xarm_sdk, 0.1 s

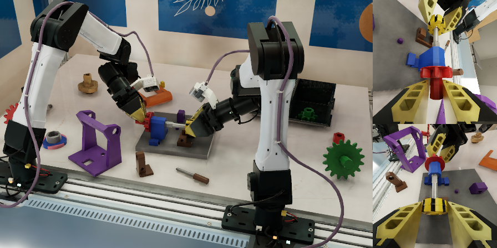R 261 -55 69, -9 85 -52, 99 5 -10, 43. L 257 84 70, -46 -72 -52, -71 -5 70, 20. Camera -816 -344 756, 82 23 -52, 27 -96 0
right.set_servo_cartesian([261.0, -55.0, 69.2, -169.1, -58.2, 83.7])
right.set_gripper_position(395)
left.set_servo_cartesian([257.2, 84.3, 70.3, 126.3, -29.0, -52.4])
left.set_gripper_position(180)

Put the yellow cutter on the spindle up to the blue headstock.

right.set_servo_cartesian([261.0, -47.2, 68.9, -169.8, -58.3, 84.5])
right.set_gripper_position(0)
left.set_servo_cartesian([257.2, 84.3, 70.3, 126.4, -29.0, -52.5])
left.set_gripper_position(0)
